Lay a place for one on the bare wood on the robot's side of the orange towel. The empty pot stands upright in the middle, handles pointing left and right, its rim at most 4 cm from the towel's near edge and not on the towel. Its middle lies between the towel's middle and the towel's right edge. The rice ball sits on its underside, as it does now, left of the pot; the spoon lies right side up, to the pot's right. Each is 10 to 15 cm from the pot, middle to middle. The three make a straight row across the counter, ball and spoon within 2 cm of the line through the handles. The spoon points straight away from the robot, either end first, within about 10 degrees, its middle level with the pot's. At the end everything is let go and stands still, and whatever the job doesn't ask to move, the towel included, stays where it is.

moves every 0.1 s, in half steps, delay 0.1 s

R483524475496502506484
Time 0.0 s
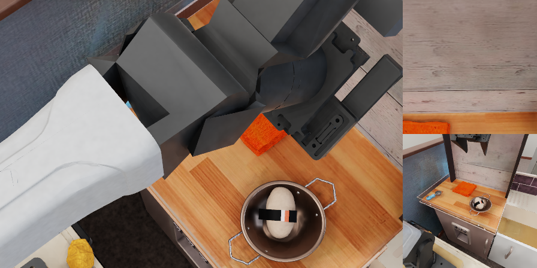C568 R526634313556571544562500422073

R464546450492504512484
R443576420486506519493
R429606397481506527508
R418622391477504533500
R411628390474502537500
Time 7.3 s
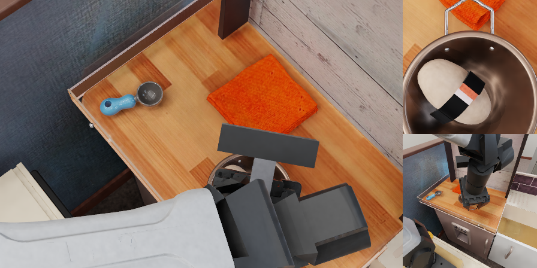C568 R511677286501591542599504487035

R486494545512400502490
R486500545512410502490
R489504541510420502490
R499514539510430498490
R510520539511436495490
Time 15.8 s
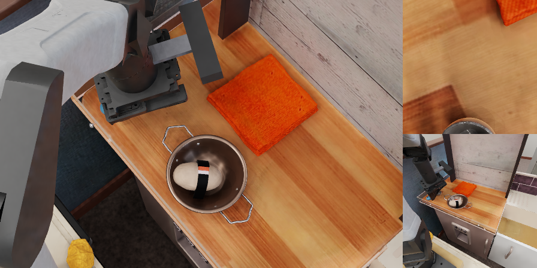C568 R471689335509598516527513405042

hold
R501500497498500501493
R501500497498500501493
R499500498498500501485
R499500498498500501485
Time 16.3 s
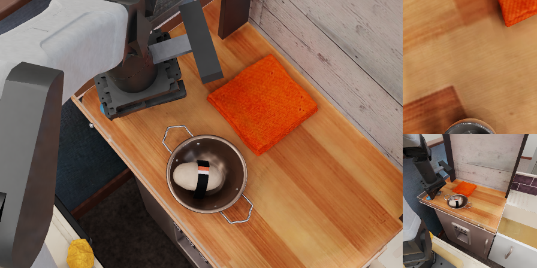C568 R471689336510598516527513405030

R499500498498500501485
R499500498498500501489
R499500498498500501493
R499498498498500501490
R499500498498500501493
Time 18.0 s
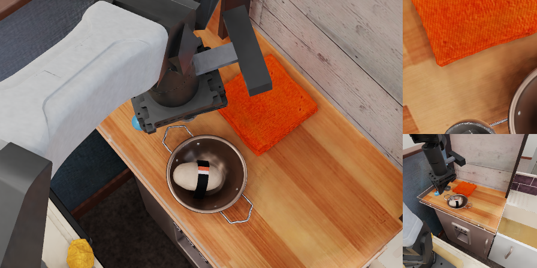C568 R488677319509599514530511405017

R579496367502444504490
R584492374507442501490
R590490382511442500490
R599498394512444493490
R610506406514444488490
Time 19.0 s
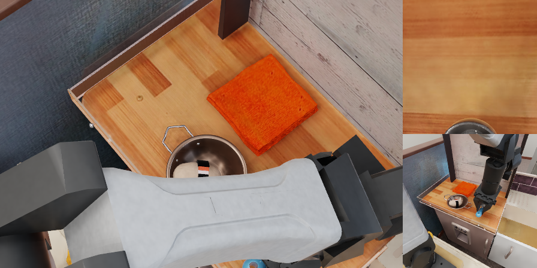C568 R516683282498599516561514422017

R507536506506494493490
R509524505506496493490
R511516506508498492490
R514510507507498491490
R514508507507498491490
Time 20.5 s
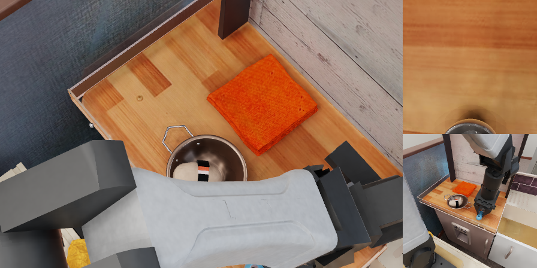C568 R517689283500598519564515425017

hold
hold
hold
hold
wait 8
R497500497499502503515
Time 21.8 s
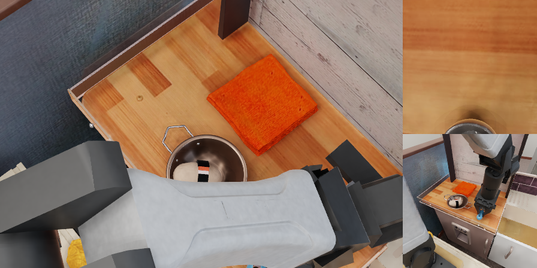C568 R518689283501598520564514425017

R497500497499502503515
R497500499499500503514
hold
hold
hold
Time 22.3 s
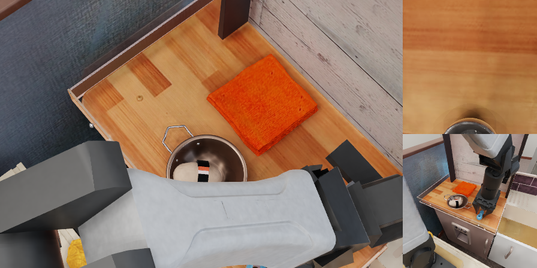C568 R518689283501598520564514425031

hold
hold
R492458497499508503500
R485414495497514503500
R472384522495540493500
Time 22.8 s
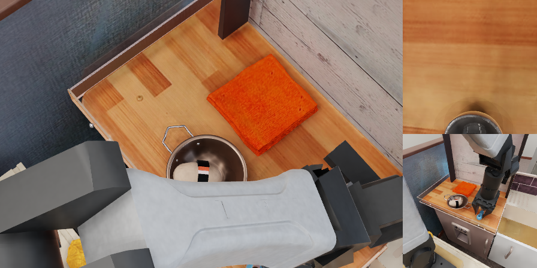C568 R516687283499598519563515424031

R464374548495564483500
R428404576493584483500
R405436589491596489500
R398458593490606491500
R397468586490614491500
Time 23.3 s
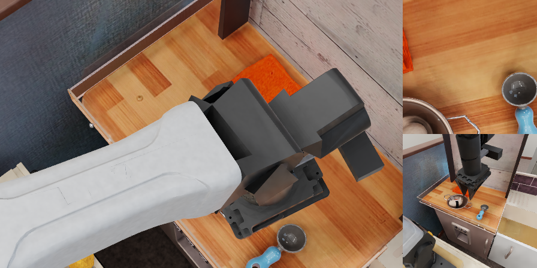C568 R503666298517598512533506406031

R407466582490618487500
R415458583492620480500
R435462573494610481500
R446478557491598484500
R471494525492572490500
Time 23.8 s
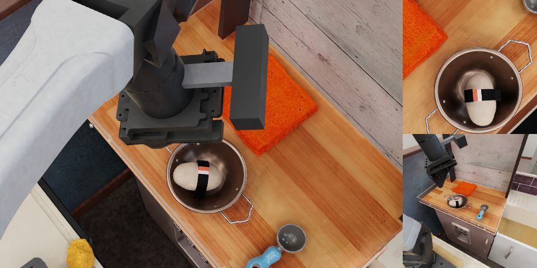C568 R485659314526596497485501401031

R493502503492548492500
R504504494494530496500
R507504497497518497500
R506504504497510497500
R505504507497506499500
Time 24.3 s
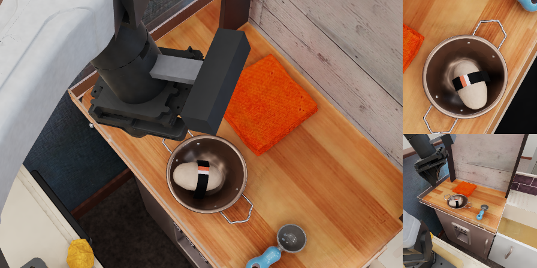C568 R481658315528595488462499407031

R505504507
R504502505
hold
hold
hold
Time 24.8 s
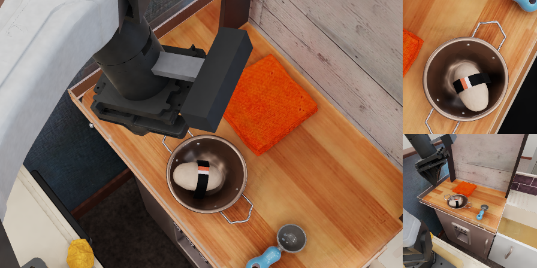C568 R482658316528595486460499408031

hold
hold
R524526490500478500522
R549550477500458500522
R576582470504438498512
R591592473509424496500
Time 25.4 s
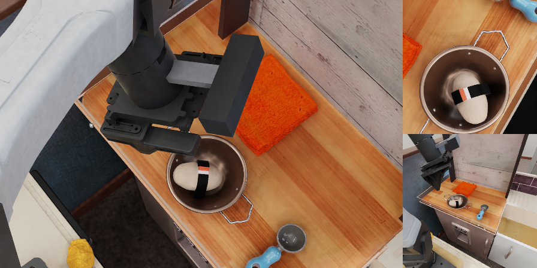C568 R486663313527595485467494406055

R575580499517436493500
R558568524520450492500
R534552536522466491500
R518548534517478495500
R507544521512486497500
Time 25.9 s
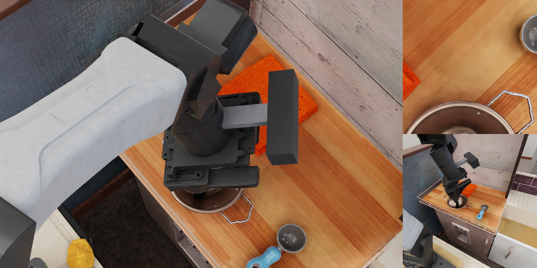C568 R498678309532595495493497400053

R504544514508492499500
R499540507507494501500
R498538505505494502500
R494534500503494503500
R491532495502494506500
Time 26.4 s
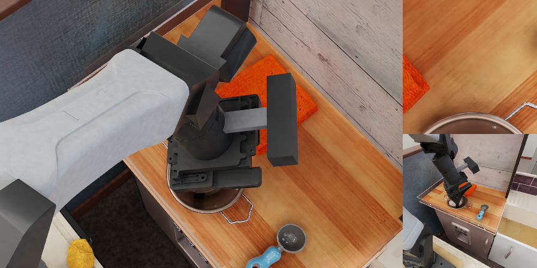C568 R499683310533594497495499400053

R491526495500496506500
R492522497502496506500
R493518499502496504500
R494514500503496503500
R493514499503496503500
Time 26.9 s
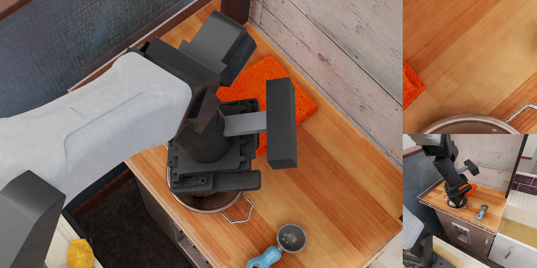C568 R498685309532595496495498400053

R493514499503496503500
R493512499
R496506500
hold
hold
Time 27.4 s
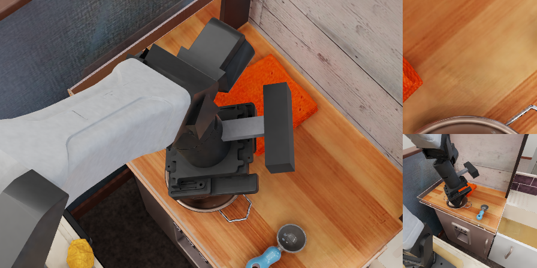C568 R497687309531595497497498400053

hold
hold
R500500500502500499493
R500500500502500499493
R500498500500500500485
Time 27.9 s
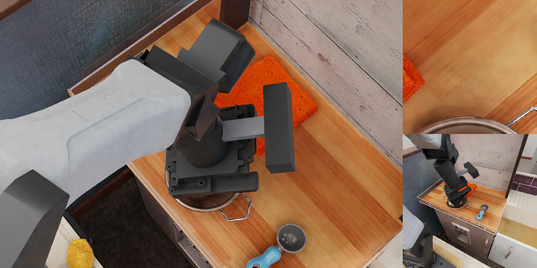C568 R497687309530595498498499400046

R503494501500500500485
R503494501500500500485
R502494499500500500485
R502494499500500500493
R502494499499500498493
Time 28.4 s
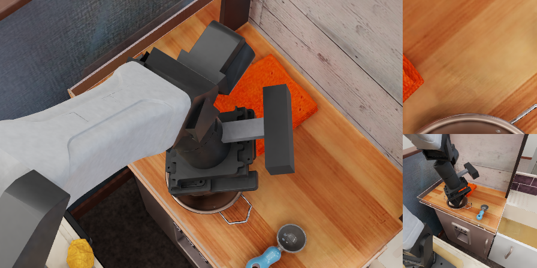C568 R497688309530595499497499400039

R502494499499500498493
R500494500
R500494500
R500496500
R500496500
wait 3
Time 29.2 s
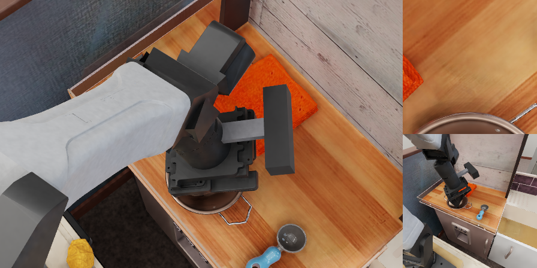C568 R497687309530595499497499400039

R503498501
R503498503
R503498503
R503498503
hold
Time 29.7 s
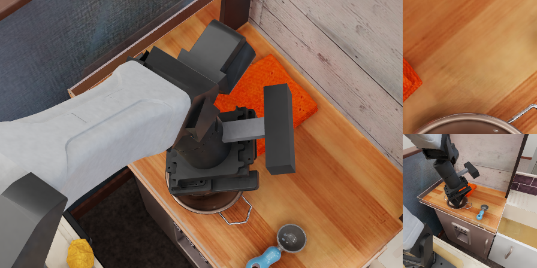C568 R497687309531595498497499400039

hold
R495454498499502503490
R490410496495504504490
R465400541499508503490
R435420579498512501490
R405490605498514505490
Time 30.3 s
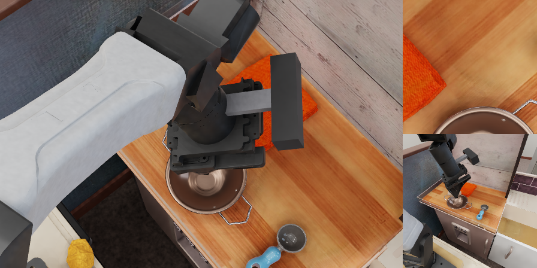C568 R496670318534594503497504400038

R400550609494520507490
R431590572490524508490
R459596543492524506490
R486578523498520501490
R498568520504514498490
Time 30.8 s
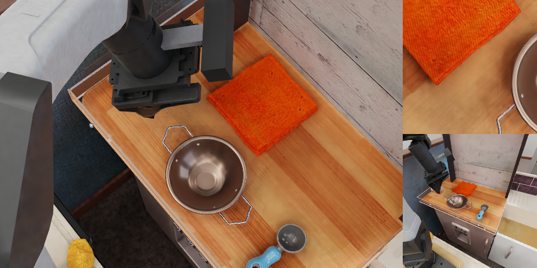C568 R482679332531595497491500400038

R499564507499510498490
R494566492492506501490
R493558488492504501490
R491548489493502503490
R492540492
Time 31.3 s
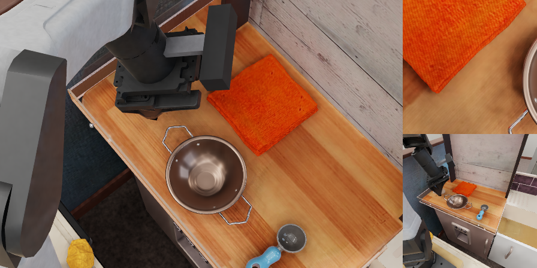C568 R483683333531595497487501401038

R493536494
R492536492
R492536492
R492532492
R494518496
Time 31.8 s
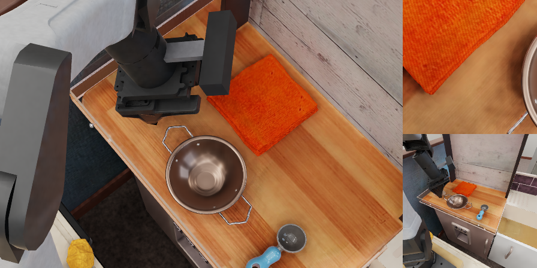C568 R482687332531595494487498401038

R494506502
R497500503
hold
hold
hold
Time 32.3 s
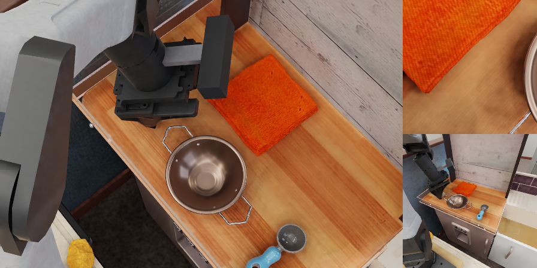C568 R482688333531595494487499401038

R499500498500500500520
R499500498500500500520
R499498498500500500516
hold
hold
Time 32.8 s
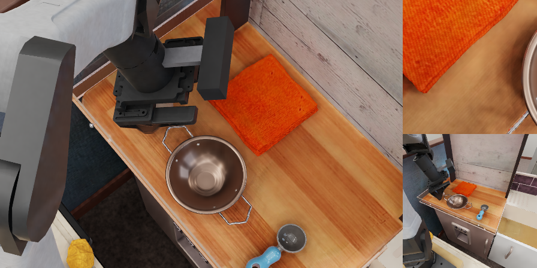C568 R482688332531595494487498401058

hold
hold
hold
R499466492498500501500
R498436484494500502500
R508396482498500501500
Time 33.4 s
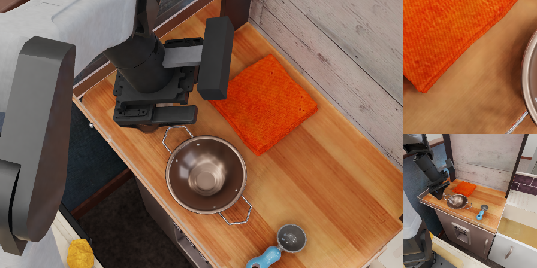C568 R482688331530595493487497401057

R518360490506500498500
R523364488508498499500
R524386475
R518434464494498502500
R508464468491498504500
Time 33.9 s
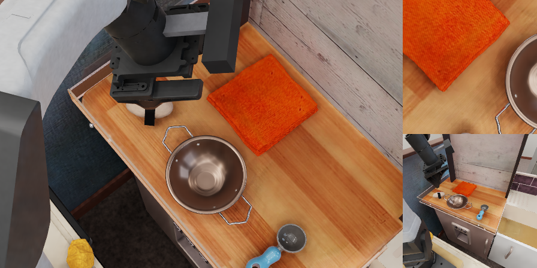C568 R484668331532595497486502401057

R502478478493496503500
R504478488
R506478493
R505478496
R506480498
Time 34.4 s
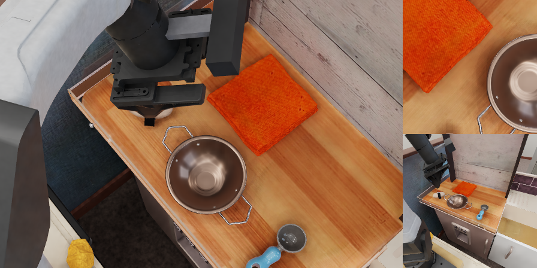C568 R484667329531595494487498401057

R504484498
R502488499
R500494500
hold
hold
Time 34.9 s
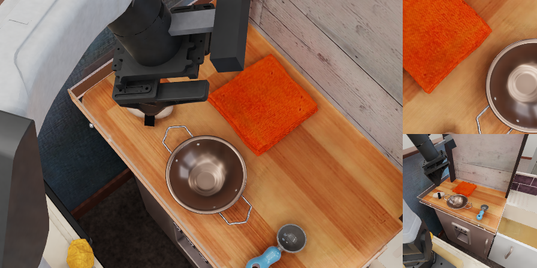C568 R485665328530595495488498401057

hold
hold
hold
hold
hold
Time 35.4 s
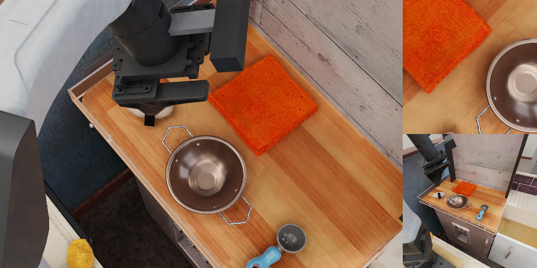C568 R485665328530595495488498401057

hold
hold
hold
hold
hold
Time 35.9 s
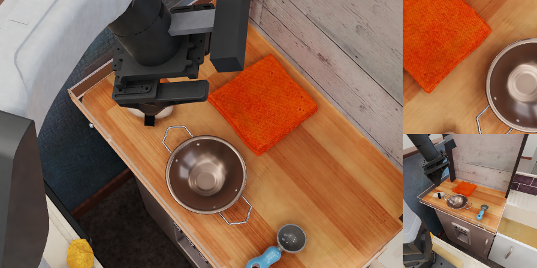C568 R485665328530595495488498401057

hold
